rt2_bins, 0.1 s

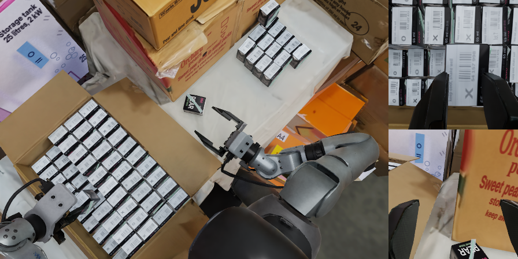R 227 -158 158, 100 3 5, 3 -99 14, 63. L 332 168 178, -7 -47 -88, -99 11 2, 23. Camera 155 -19 854, 12 -15 -98, -78 -63 0

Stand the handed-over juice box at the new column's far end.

0 128 128 128 128 128 128 55 128 128 121 128 128 128 197
